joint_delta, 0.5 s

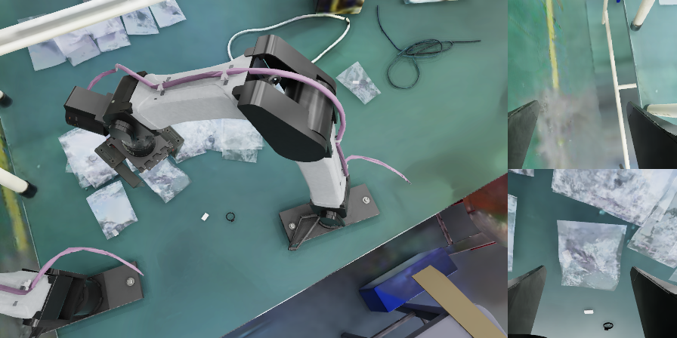R joints 57 110 81 -46 6 28, 209 66 62, 22 16 -96, 49 -87 -3, 86. L joints 60 94 106 -64 46 44, 276 534 320, 84 2 -54, 1 -100 -2, 87. Camera -113 -37 709, 36 -14 -92, -33 -94 1

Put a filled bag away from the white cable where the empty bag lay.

R511505479502514514501
